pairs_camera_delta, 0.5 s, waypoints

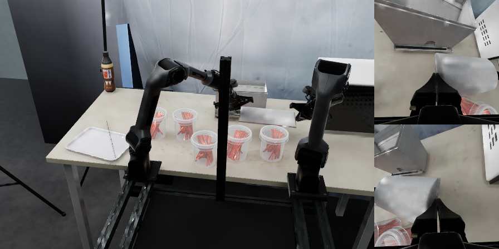R 476 -28 1443, -29 38 88, 94 29 19, 0. L 224 -62 1483, 39 43 81, 92 -14 -37, 0. Camera 836, 0 -86 -52

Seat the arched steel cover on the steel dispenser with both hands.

R: position x=-58 y=-102 z=-6 rotation rx=-0.6 ry=-6.4 rz=+0.7 | L: position x=+4 y=-98 z=-24 rotation rx=+1.1 ry=+3.9 rz=-3.2
